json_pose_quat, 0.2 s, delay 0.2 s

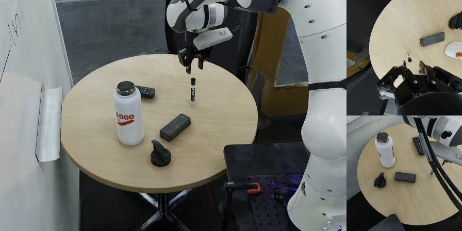R 596 260 173, 0 1 -100, -50 87 1, 50. Camera -588 398 1010, 74 -4 -67, -6 -100 -1
{"arm": {"position": [0.596, 0.260, 0.173], "rotation": [0.001, 0.257, -0.966, -0.006], "gripper": 0.050}}

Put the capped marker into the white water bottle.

{"arm": {"position": [0.605, 0.262, 0.166], "rotation": [0.002, 0.258, -0.966, 0.002]}}
